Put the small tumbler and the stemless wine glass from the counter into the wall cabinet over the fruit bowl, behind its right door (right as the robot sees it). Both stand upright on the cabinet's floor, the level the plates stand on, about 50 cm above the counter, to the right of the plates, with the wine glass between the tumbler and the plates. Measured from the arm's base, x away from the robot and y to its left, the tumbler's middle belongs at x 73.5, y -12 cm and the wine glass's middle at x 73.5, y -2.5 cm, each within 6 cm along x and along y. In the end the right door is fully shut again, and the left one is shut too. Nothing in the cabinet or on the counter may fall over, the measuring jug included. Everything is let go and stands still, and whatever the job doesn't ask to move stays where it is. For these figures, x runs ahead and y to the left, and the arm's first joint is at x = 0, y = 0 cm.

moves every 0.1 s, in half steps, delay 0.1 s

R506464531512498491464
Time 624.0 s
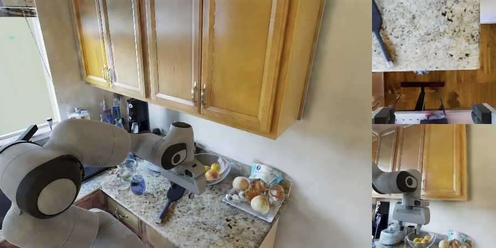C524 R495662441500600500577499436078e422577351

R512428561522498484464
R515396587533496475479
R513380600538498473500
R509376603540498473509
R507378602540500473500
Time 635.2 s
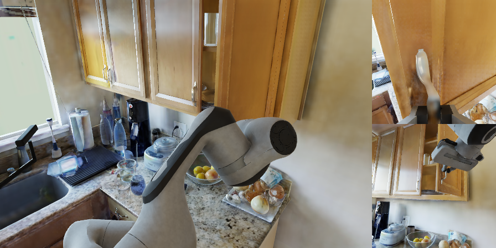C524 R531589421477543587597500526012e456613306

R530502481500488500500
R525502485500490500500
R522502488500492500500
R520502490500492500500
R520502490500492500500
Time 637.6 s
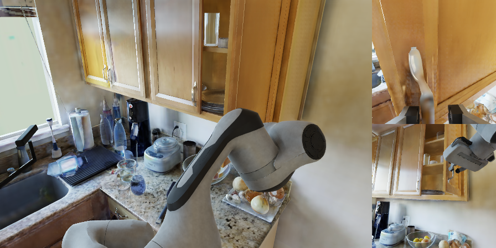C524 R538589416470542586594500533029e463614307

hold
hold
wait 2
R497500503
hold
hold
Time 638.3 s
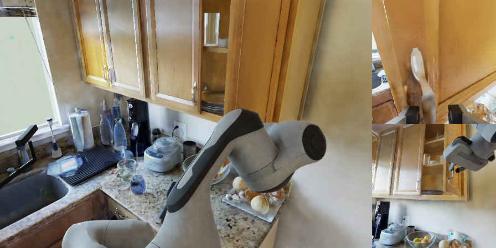C524 R538589416470542586594500533029e463615307

hold
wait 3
R507506473
R514512444502504499500
R497522426506516500500
R478528417513528501500
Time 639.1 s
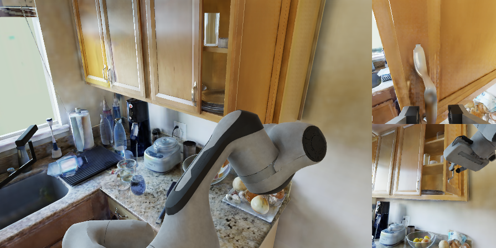C524 R538590413471542586595500532029e461616306

R449534425517538502500
R429536438521546501500
R413540461515548502500
R405544478512548505500
R406548505500546506540e315524527
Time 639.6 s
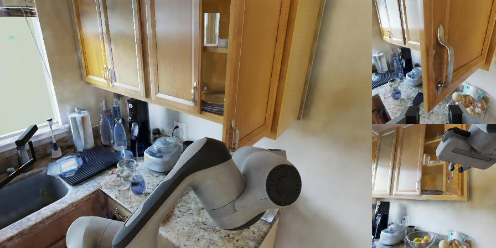C524 R530595400493536593600499508029e438625301

R411550524490544509540e324500548
R423552544480540512534
R436552555473538514513
R446550562467534517500
R452548567465530518500
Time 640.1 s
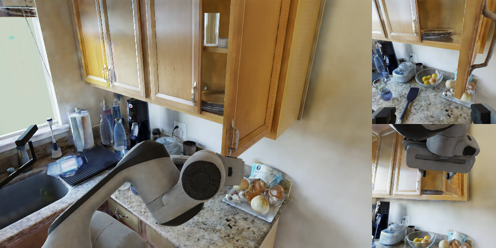C524 R513603405514546588599502483077e410628307

R458548567463528518500
R463548568462528519500e443424573
R464548568460528519500e450422576
R464548568460528521500
R462550566460526521500
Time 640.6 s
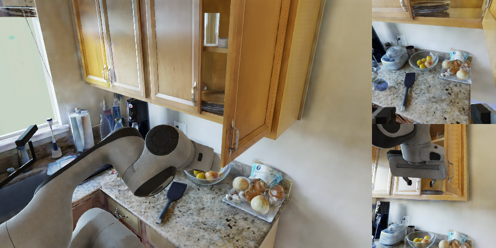C524 R501610418523567571594504466077e399621316

R460548567462524521500
R458548567466520520500
R456548568470518519500
R459544563474516517500
R460546565476516517500
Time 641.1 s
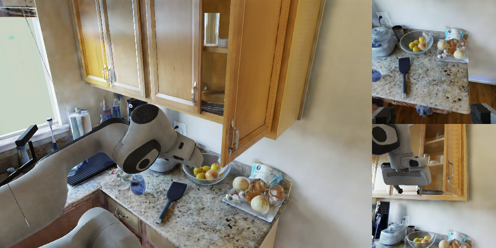C524 R491618429527582550588501452077e395613324

R456548568479514516500
R455548570480514518500
R451550571484512517500
R448552574485510514500
R446552575489508513500
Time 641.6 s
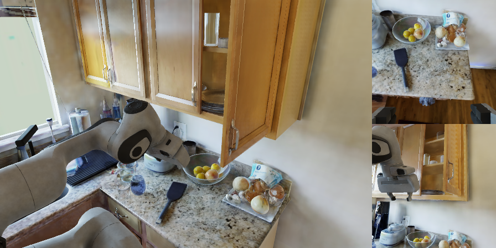C524 R482627440528589537582498443077e394607330

R445552579493504512500
R445554581498504509500
R447556581500502508500
R447560581502502508500
R445562579504500507500
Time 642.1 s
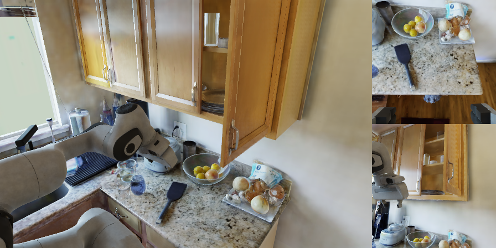C524 R472636451529591531579496439077e395602334

R445562579504500507500
R444564577506500507500
R442564578506500507500
R444564577506500507500
R442566578504500507500
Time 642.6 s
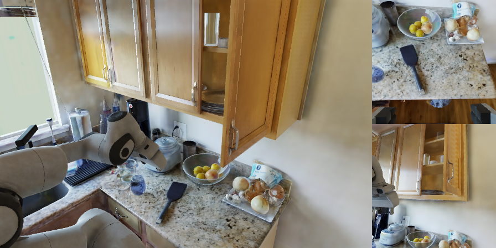C524 R463645463531589533578496437077e397597338

R440566578504502507500
R440566578504502507500
R439564581504502507500
R439562583504500507500
R441560582505502509500
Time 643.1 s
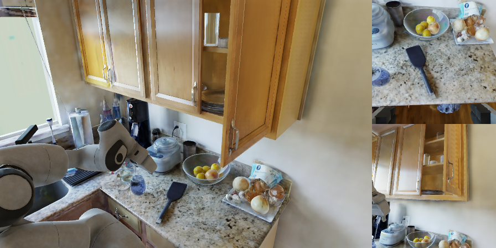C524 R453656474535587536577496436077e398592346

R439562583506502509500
R438562583506502509500
R437562581506502509500
R435562580506502507500
R434560578508502506500
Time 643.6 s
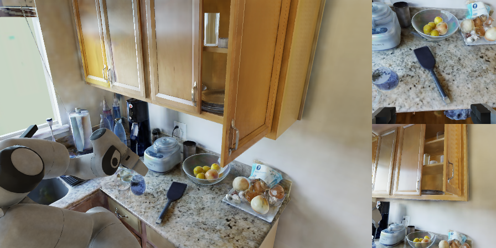C524 R442666485538584539576496435077e396588358

R434558576508500506500
R433556574509500504500
R431556573511500503500e471516583
R430554571511502501500
R428552569513502501500
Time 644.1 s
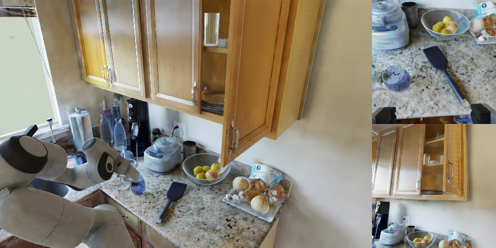C524 R431678495541580543576496435077e390591371

R430548569514502498500
R431544568516502498500
R431544568517502495500
R430542569519502493500
R430542571519502493500
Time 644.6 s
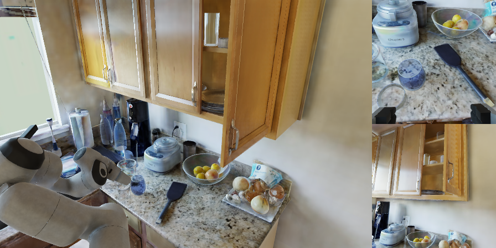C524 R419690503544576548576497435077e381599380

R431544573520502490500
R431546575520502490500
R435544574521502492500
R446530562517502495500
R456526558515502496500
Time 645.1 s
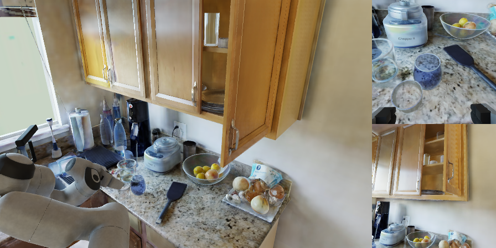C524 R409702512550568553575496434077e370616385

R461520554514502498500
R462520550511502501500
R463516547509500504500
R466514542507500504500
R467508538507500504500
